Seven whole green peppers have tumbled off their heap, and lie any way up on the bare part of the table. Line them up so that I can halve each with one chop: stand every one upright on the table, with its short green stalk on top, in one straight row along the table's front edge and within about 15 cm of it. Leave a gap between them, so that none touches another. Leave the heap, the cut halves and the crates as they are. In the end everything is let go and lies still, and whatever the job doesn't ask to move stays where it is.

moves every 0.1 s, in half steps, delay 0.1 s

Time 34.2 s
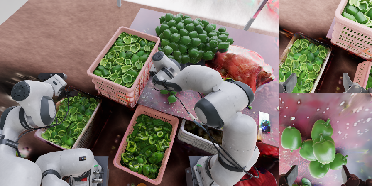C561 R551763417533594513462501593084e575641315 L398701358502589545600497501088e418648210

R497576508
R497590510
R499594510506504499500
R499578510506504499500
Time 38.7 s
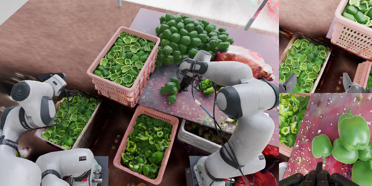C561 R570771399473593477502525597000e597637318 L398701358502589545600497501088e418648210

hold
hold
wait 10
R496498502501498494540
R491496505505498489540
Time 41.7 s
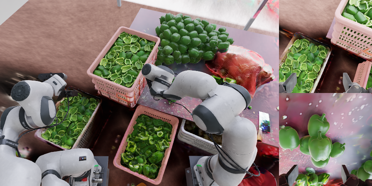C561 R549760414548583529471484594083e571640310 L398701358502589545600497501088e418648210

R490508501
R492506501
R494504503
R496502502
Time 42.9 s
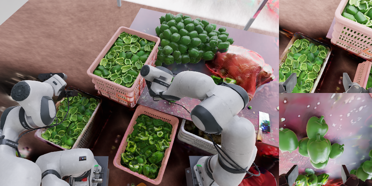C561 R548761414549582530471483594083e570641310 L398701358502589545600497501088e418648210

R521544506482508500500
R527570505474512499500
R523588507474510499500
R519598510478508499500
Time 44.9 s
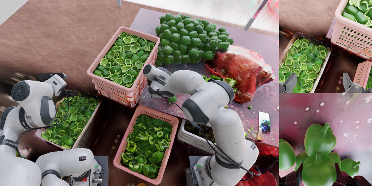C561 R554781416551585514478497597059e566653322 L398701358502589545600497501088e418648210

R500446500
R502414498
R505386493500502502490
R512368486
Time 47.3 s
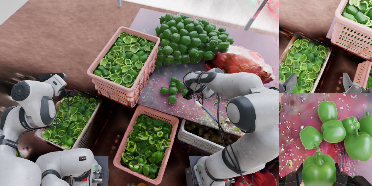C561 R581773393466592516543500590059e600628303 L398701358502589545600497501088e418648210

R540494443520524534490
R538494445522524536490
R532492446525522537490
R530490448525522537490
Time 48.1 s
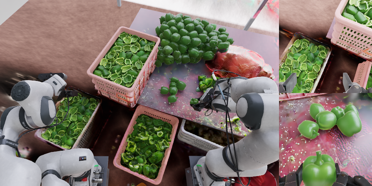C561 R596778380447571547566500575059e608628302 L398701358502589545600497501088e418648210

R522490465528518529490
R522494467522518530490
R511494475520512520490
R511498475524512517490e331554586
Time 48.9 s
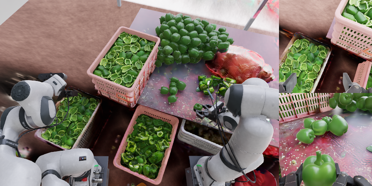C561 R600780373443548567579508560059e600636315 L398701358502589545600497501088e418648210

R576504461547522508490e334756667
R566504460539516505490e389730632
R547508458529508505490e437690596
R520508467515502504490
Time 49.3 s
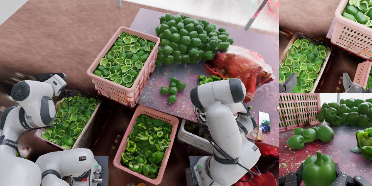C561 R610781369452528583587500550059e579663336 L398701358502589545600497501088e418648210

R502500482507500507490
R494488499505500509490e481536506
R489478507505500509490e484514498
R487478508505500509490
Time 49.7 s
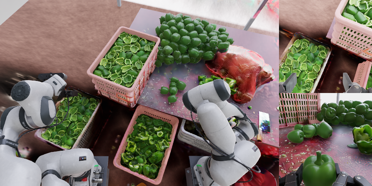C561 R612784366453527584587498550059e575676341 L398701358502589545600497501088e418648210

R482482504501500510490
R486484502501500510490
R490488501501500506490
R494490499
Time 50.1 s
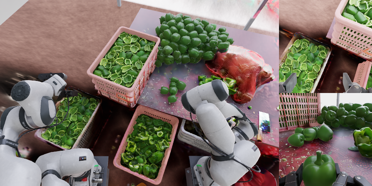C561 R611782367451525584586500550059e574677341 L398701358502589545600497501088e418648210

R498494498
R500496496
R502496498
hold
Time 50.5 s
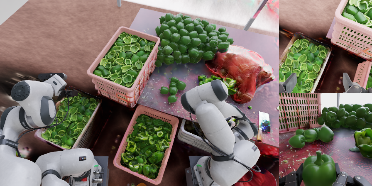C561 R610782366451524584586501550059e573677341 L398701358502589545600497501088e418648210

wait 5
R502504502
R502510502
R504520502502500502490e491546511
R504530502e492562515
R504540498
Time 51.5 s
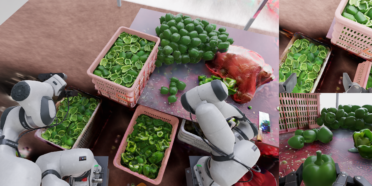C561 R611781367452522585587500549059e573678341 L398701358502589545600497501088e418648210

R501548494
R502542496
R504532498
R506524499e497542508
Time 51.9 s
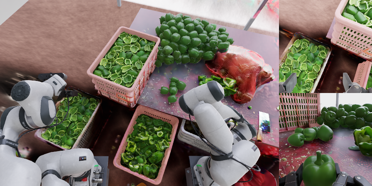C561 R610785366451523584587500550059e571683342 L398702358502589545600497501088e418648210

R506520499e497538508
R504520498
R502522496
R500520498498498502530
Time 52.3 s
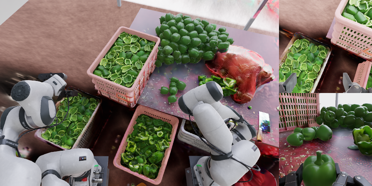C561 R611786366452523585587500550059e571685342 L398702358502589545600497501088e418648210

R502514498500500502530
R504506500500500500530
R506504499500502500522
R509492491500502500513
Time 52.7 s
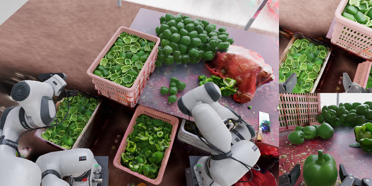C561 R610787366451523584586501550081e571688343 L398702358502589545600497501088e418648210

R512482482
R520468465
R528456448
R529452442e494528501
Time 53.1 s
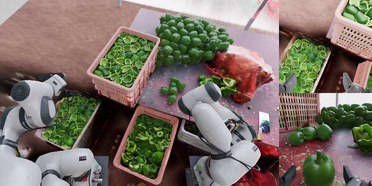C561 R612785364451521585587501550089e572690344 L398702358502589545600497501088e418648210

R527452442e490530499
R512464462489502495500
R494474483483504494500
R471478508475506491500
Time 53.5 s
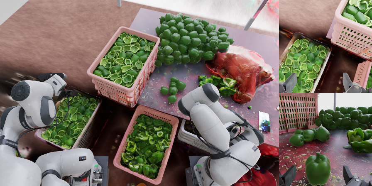C561 R618780358454523586588500548089e570692343 L398702358502589545600497501088e418648210

R455480526470510487500
R442474537468514488500e487190342
R434466538469520492500
R432460536468524498500e597158283
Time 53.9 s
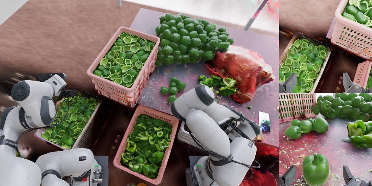C561 R616782363460544580589498545089e559672328 L398702358502589545600497501088e418648210

R420450542472528503500e603202268
R393446549471526509500e595256261
R372458541466524516500e589314280
R383478530457524513500e580374327
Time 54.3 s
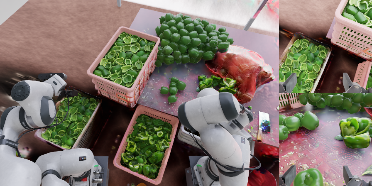C561 R614776371473555579594498534089e561645307 L398702358502589545600497501088e418648210

R407490527453524508500
R429494531452524506500
R444492537454524503500
R452490540454522503500
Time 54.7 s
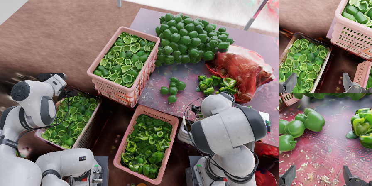C561 R599774377479570568597509521089e567632287 L398702358502589545600497501088e418648210

R455488542454520503500
R455484544458518505500
R459478547462518506500
R463474547467518508500
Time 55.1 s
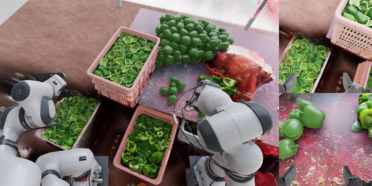C561 R591775383485585550599514505089e573630290 L398702358502589545600497501088e418648210

R469472542471518508500
R477474531481514506500
R475474529481514506500
R473476529479514507500
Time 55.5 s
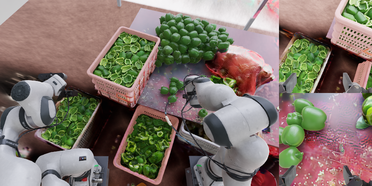C561 R587773388485591539598518495089e577630294 L398702358502589545600497501088e418648210

R464476536471516509500
R455478542467518514500
R457478547466522516500
R462480551465524514500e459528529
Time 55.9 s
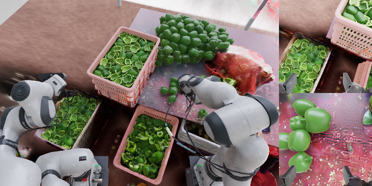C561 R581771393481595526595524482089e577630295 L398702358502589545600497501088e418648210

R464484555463524512500e455536542
R462486555463524512500
R460492557461524515500
R460498557464524516500
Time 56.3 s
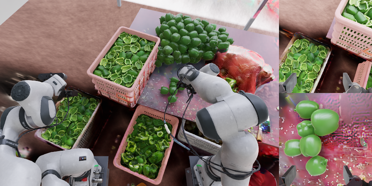C561 R574768400472595512588530464089e573634300 L398702358502589545600497501088e418648210

R464512553465520514500
R466526550469520514500
R469534542475516511500
R474538533481512508500
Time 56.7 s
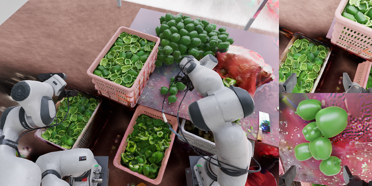C561 R568768407463593500579532448089e569641310 L398702358502589545600497501088e418648210

R482532522488506503500
R488522516494502501500
R491510509
R491500505
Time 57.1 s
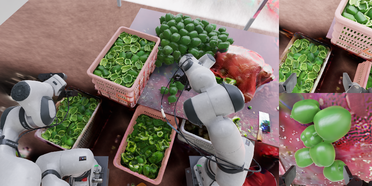C561 R566774410460592496576530442089e567647316 L398702358502589545600497501088e418648210

R492494503
R492494503
R494494501
R494496501
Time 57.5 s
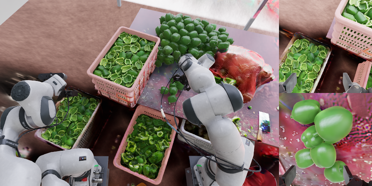C561 R566774411460592496576530442089e566647316 L398702358502589545600497501088e418648210

R498498498
hold
hold
hold
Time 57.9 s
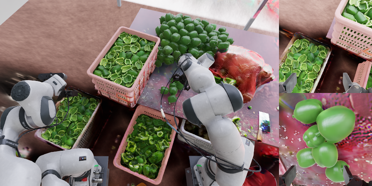C561 R565773411460592496576531443089e566647316 L398702358502589545600497501088e418648210

R502498498
R502498498
hold
hold
hold
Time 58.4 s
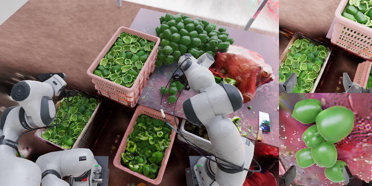C561 R565774411461592496576530443089e566647316 L398702358502589545600497501088e418648210

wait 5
R502498500498494500500
R502498502498488500500
R509500507498462496500
R516502512495440495500
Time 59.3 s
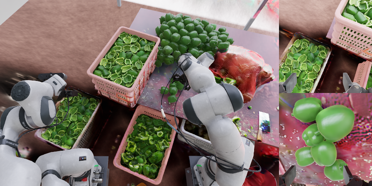C561 R565773410461592493578529445089e567648317 L398702358502589545600497501088e418648210

R525506521497412488500
R532514530496394486500
R534522534498382482500e496578567
R533528536498376480500e489578562
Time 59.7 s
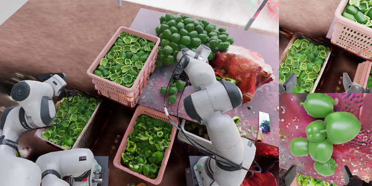C561 R569770411471593477595525481089e568651322 L398702358502589545600497501088e418648210

R529530537500372480500
R527528537502370480500
R527526537504368481500
R526524533504368481500
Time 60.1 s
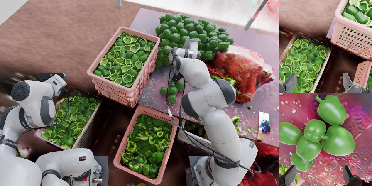C561 R574771415499595468590514541089e567658327 L398702358502589545600497501088e418648210

R524522535508370483500
R522520534511374487500e474482467
R517520524511388491500e485468461
R513518511507402495500
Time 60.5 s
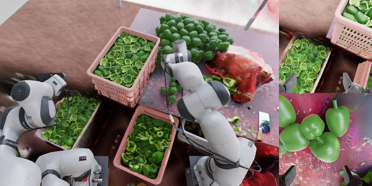C561 R579772423529594483544503590089e563659325 L398702358502589545600497501088e418648210

R507512495504430500500
R503506488502450502500
R496506482500470504500
R494506483500480504500
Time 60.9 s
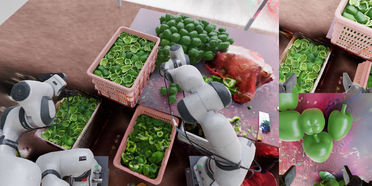C561 R581773425534594493519500598089e562656322 L398702358502589545600497501088e418648210

R492508483498486504500
R492508485498490504500
R492510487500492504500
R492510487500492504500
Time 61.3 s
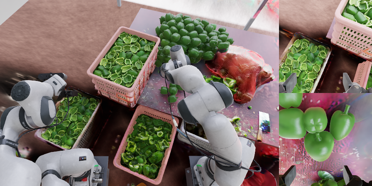C561 R582772424534594495515500599089e563654321 L398702358502589545600497501088e418648210

R492508487500494502500
R493506489
R495502495
hold
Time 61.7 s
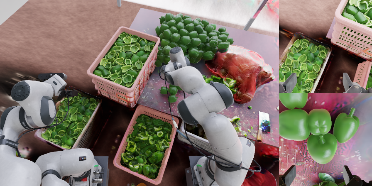C561 R581774422533594496512500599089e562654320 L398702358502589545600497501088e418648210

R502498504
R502498504
R502498504
R502500504
hold
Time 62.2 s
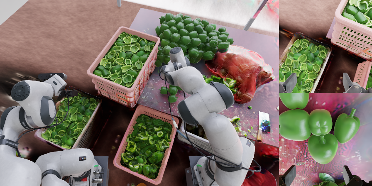C561 R581773422533594496512500599089e562653320 L398702358502589545600497501088e418648210

hold
hold
hold
R500516502500500496500
R504528504499498492500
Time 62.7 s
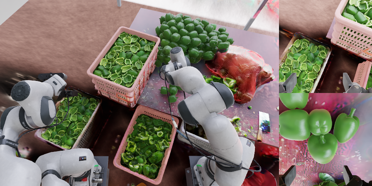C561 R581773422533594496512500599089e562653320 L398702358502589545600497501088e418648210

R508556503498498484500
R511582505497498476500
R511596509497498478500
R510600515500500480500
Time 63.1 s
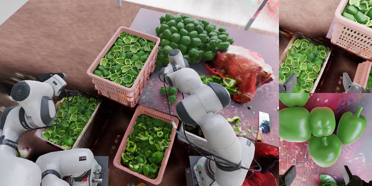C561 R582779421536593494511502599089e560657321 L398702358502589545600497501088e418648210

R510586517502500486500
R508568519503502490500
R504544518504502496500
R500526516
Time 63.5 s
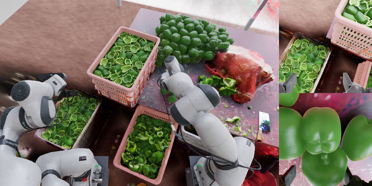C561 R583791421543590494509502600089e556665324 L398702358502589545600497501088e418648210

R496516515
R495510513
R493512513
R495512511
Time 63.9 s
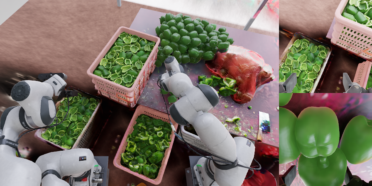C561 R584792422543590495509501600089e556666325 L398702358502589545600497501088e418648210

R495512509502504500460
R497512508502504498460
R499510506502504498460
R500508502500502498460e505504507
